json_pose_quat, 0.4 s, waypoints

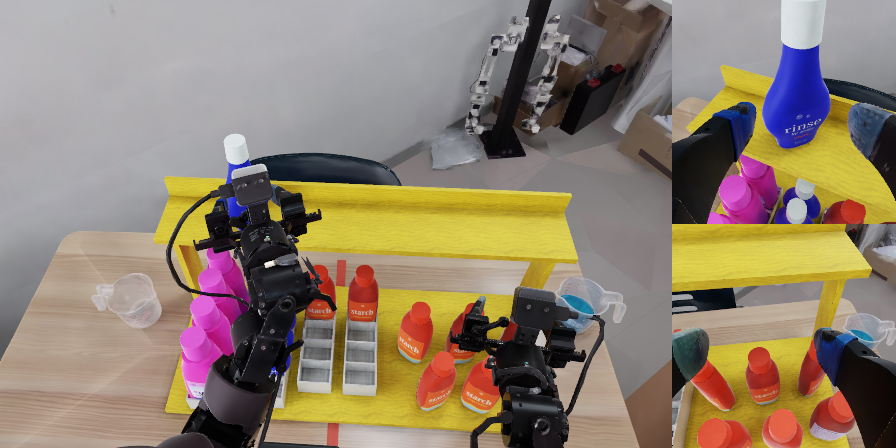R 319 -247 318, 95 -11 -30, -12 -99 1, 67. L 417 127 419, 91 36 -20, 37 -93 -1, 59. Camera -79 -25 940, 65 4 -76, 5 -100 0
{"right": {"position": [0.319, -0.247, 0.318], "rotation": [0.037, 0.804, -0.045, 0.592], "gripper": 0.067}, "left": {"position": [0.417, 0.127, 0.419], "rotation": [0.122, -0.762, -0.143, -0.620], "gripper": 0.059}}

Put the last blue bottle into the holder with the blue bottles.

{"left": {"position": [0.427, 0.126, 0.449], "rotation": [0.129, -0.752, -0.154, -0.627]}}
